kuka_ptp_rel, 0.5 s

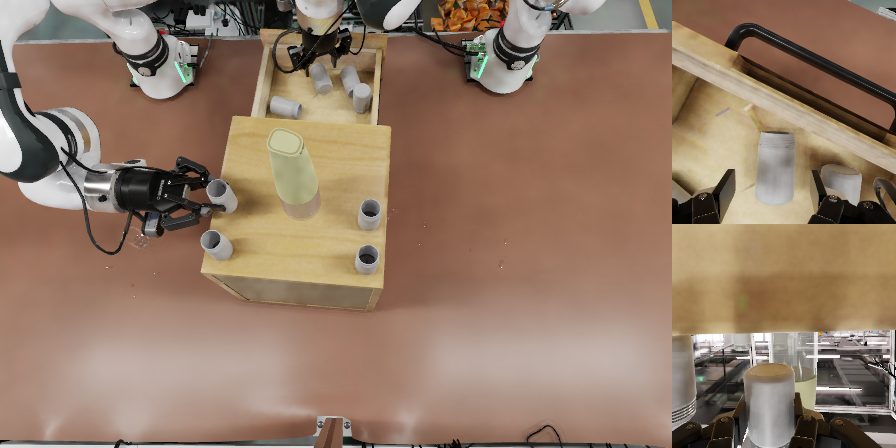R joints 10 11 -2 -121 101 100 48, 568 -181 395, 9 100 0, -100 9 0, 40. L joints -35 6 -34 -113 -7 118 93, 186 -16 277, -17 -5 -98, -35 94 1, 66. Camera 854 37 1046, -34 -2 -94, 0 100 -2

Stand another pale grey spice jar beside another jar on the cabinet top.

R: PTP_REL {A1 -0.09, A2 1.46, A3 0.00, A4 -0.42, A5 0.27, A6 -0.44, A7 -1.85}
R: GRIP(0.1)
L: PTP_REL {A1 -0.92, A2 1.78, A3 -0.12, A4 -2.22, A5 1.07, A6 3.54, A7 1.58}
L: GRIP(66.8)
